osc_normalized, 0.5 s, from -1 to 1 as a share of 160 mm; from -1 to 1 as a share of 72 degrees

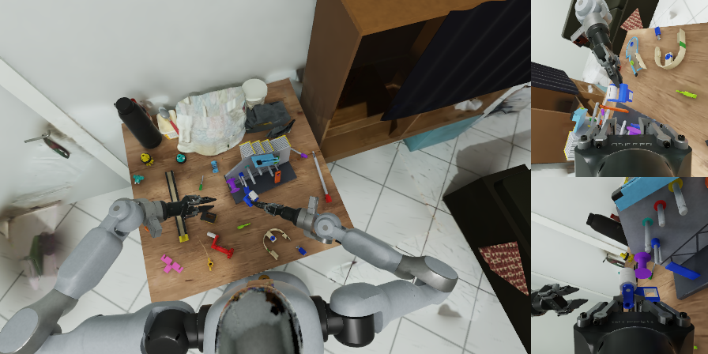R 391 10 177, 44 87 -25, 25 -38 -89, 16. L 384 161 232, 22 -82 -52, -46 38 -80, 35. Camera 78 -21 1264, 36 -2 -93, -8 -100 -1

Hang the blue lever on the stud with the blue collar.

[0.095, 0.010, -0.159, -0.101, -0.062, -0.132, 1.00, 0.015, 0.432, 0.068, 0.059, 0.055, 0.086, 0.31]
